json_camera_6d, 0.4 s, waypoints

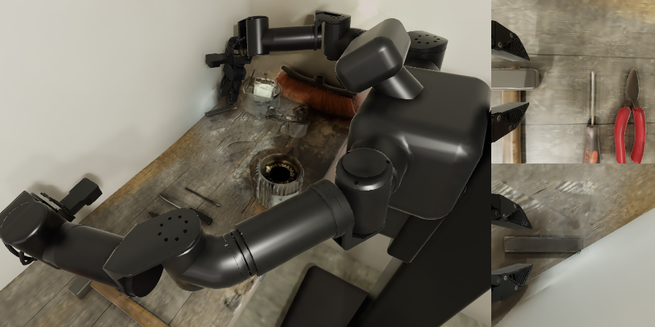R -78 -264 1318, -26 68 69, -49 -71 51, 50. L -384 243 805, 10 58 81, 85 38 -38, 59. Camera 816, -1 -69 -72
{"right": {"position": [-0.078, -0.264, 1.318], "rotation": [-0.835, 0.201, -0.513, -0.485, -0.709, 0.512], "gripper": 0.050}, "left": {"position": [-0.384, 0.243, 0.805], "rotation": [0.521, -0.726, 0.449, 0.847, 0.376, -0.376], "gripper": 0.059}}

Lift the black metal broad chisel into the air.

{"right": {"position": [-0.081, -0.240, 1.342], "rotation": [-0.836, 0.202, -0.510, -0.485, -0.707, 0.515], "gripper": 0.049}, "left": {"position": [-0.384, 0.243, 0.804], "rotation": [0.521, -0.726, 0.448, 0.847, 0.376, -0.376], "gripper": 0.060}}
